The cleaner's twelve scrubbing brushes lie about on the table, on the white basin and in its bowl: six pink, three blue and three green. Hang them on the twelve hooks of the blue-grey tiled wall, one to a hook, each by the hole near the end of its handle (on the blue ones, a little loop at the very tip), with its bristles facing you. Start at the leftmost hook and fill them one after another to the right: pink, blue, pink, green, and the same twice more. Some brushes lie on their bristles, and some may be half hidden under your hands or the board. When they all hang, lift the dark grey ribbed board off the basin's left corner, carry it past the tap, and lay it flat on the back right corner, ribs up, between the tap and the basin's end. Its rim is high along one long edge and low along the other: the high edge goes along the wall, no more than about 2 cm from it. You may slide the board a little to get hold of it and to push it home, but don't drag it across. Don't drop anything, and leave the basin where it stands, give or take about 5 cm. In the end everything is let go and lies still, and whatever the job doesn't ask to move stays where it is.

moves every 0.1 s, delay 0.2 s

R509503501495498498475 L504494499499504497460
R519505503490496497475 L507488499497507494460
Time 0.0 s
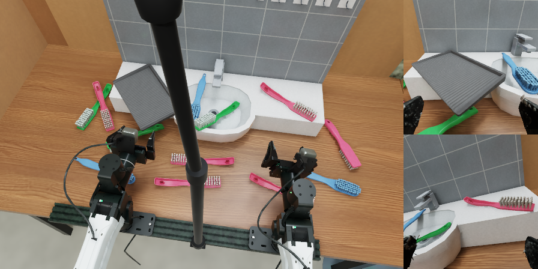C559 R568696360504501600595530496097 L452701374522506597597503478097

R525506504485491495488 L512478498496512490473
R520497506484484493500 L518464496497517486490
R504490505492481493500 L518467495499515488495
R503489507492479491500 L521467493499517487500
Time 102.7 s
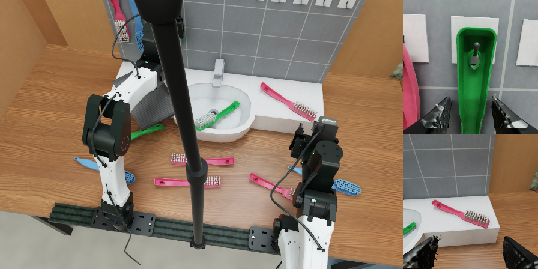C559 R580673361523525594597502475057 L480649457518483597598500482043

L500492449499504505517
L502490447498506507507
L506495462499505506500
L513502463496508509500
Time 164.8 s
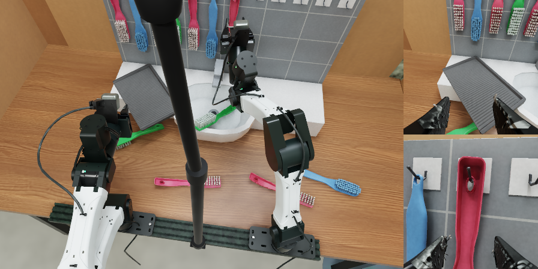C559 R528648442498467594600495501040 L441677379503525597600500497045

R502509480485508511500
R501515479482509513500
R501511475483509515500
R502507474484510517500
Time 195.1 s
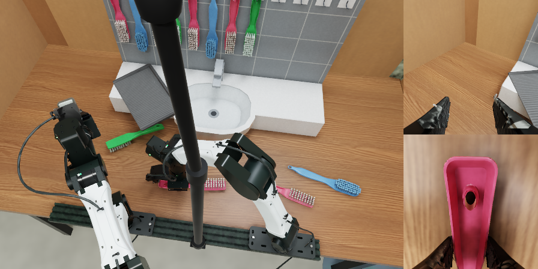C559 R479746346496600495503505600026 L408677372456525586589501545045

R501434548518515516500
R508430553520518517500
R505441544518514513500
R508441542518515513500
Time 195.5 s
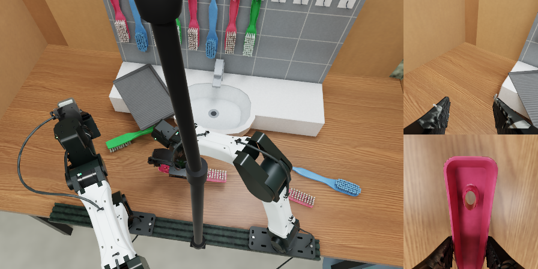C559 R479732355484599504515498599026 L408677372456525586589501545045

R510440546518516513500
R512430552520519516500
R511438542518515513500
R510434543519515513500
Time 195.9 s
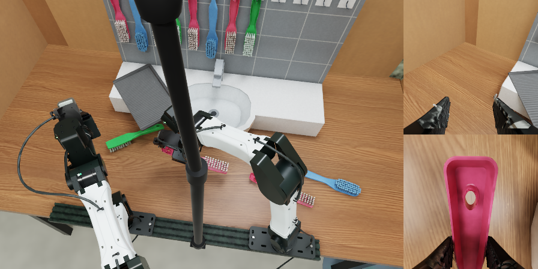C559 R482721366476596517529491595026 L408677372456525586589501545045

R513431546521517514500
R509437539519514512500
R516432540520516513500
R519428543521518515500
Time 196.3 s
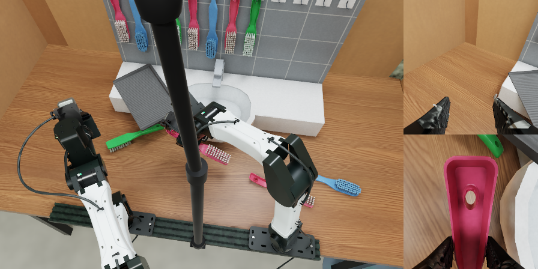C559 R486712376470591529543486589026 L408677372456525586589501545045

R516436535519514512500
R523434536520516512500
R526431539522518514500
R522438531519515511500
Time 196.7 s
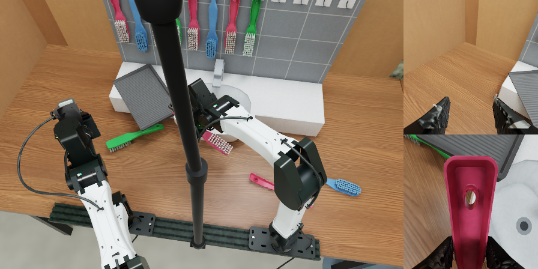C559 R490702385466584542556482581026 L408677372456525586589501545045

R531440530518517511500
R535440532519518512500
R541437534522520514500
R549438532522522513500
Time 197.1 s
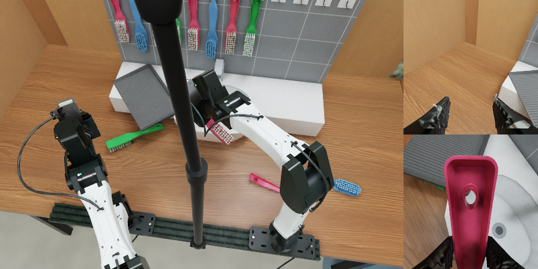C559 R495692395464574557567479571026 L408677372456525586589501545045

R550444527521521512500
R549448524519520511500
R543455517516517509500
R543455515517516509500
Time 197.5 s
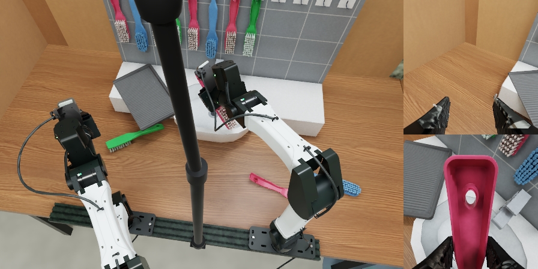C559 R506680405466558574581478554026 L408677372456525586589501545045

R546453515518517510500
R544455512517516509500
R546455511517516509500
R548455511518517510500
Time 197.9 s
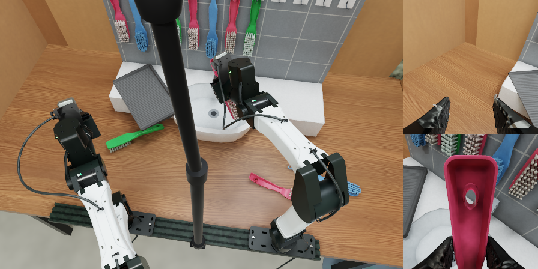C559 R517674412471546584589480541026 L408677372456525586589501545045

R546456509516516509500
R548456508516516509500
R549454509518517510500
R546456507517516509500
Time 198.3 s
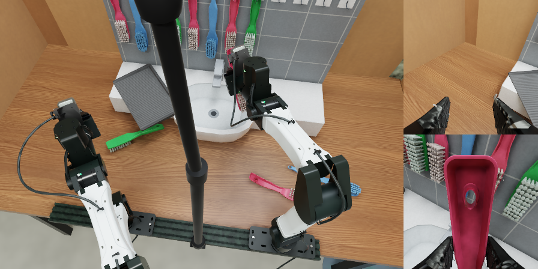C559 R528669417478534592595484528026 L408677372456525586589501545045

R547457506517516509500
R549457507517517510500
R547460507516516509500
R548459516514517509500
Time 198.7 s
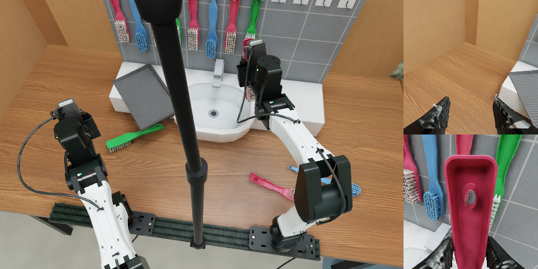C559 R539662422487519597598489516026 L408677372456525586589501545045

R550457526513517509500
R543452533512514507500
R535440531512511505500
R523443516511508503500
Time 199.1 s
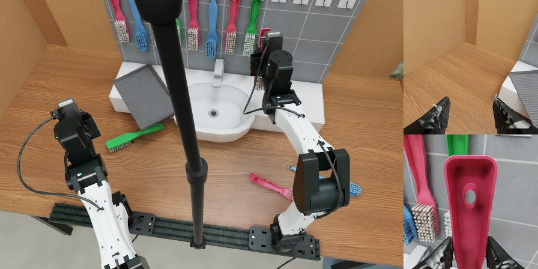C559 R551658429497511599600496503026 L408677372456525586589501545045

R516453503510506502500
R513463496509506502500
R513467496508506502500
R513467496508506501500
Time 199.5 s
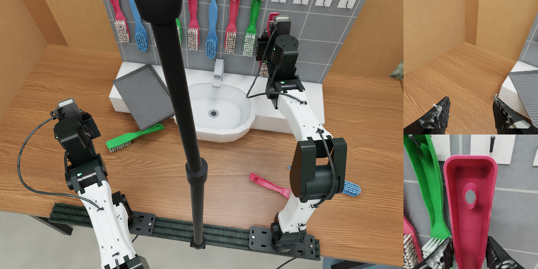C559 R555652436501507600600498500026 L408677372456525586589501545045

R513467496508506501500
R513470498507505501500
R511476501505504501500
R507482504504503501500
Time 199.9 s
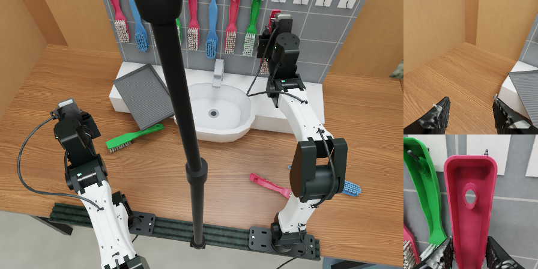C559 R557648436503504600600499498026 L408677372456525586589501545045

R504490504
R503499503
R502502502
R502500501
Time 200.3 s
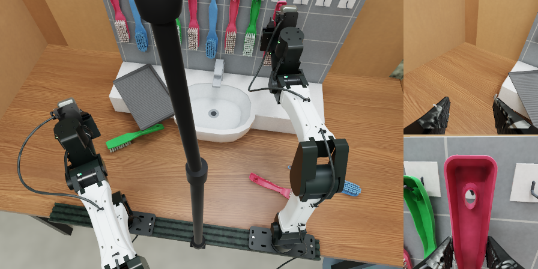C559 R558642437505499600600500495026 L408677372456525586589501545045

R502499501
R502499501
hold
hold
hold
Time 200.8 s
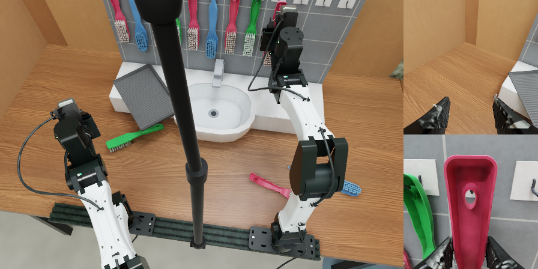C559 R559643437505500600600500495026 L408677372456525586589501545045

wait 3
R501500500
R502500499
R501500499
hold
hold
